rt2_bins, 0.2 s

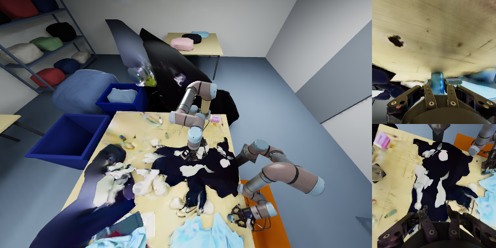R 501 -59 366, 0 0 -100, 63 78 0, 60. L 642 430 33, 67 -53 -52, 62 78 0, 38. Camera 751 66 1152, -46 -34 -82, -59 80 0

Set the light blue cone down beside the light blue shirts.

0 128 128 128 128 128 128 82 128 128 128 128 128 128 235
